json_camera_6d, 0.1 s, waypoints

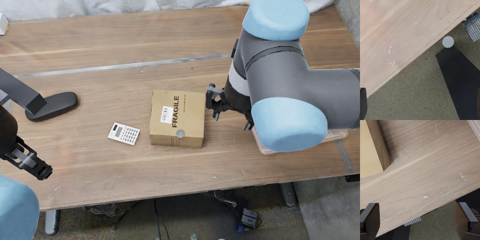R 117 -1 596, -2 45 89, 94 32 -14, 59. L -275 72 488, -1 47 88, 84 49 -25, 85. Camera 772, 1 -46 -89
{"right": {"position": [0.117, -0.001, 0.596], "rotation": [0.352, -0.832, 0.430, 0.936, 0.322, -0.143], "gripper": 0.059}, "left": {"position": [-0.275, 0.072, 0.488], "rotation": [0.546, -0.736, 0.400, 0.838, 0.486, -0.249], "gripper": 0.085}}

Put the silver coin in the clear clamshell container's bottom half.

{"right": {"position": [0.036, 0.013, 0.667], "rotation": [0.169, -0.874, 0.455, 0.986, 0.155, -0.067], "gripper": 0.043}, "left": {"position": [-0.275, 0.072, 0.488], "rotation": [0.546, -0.736, 0.401, 0.838, 0.485, -0.249], "gripper": 0.085}}
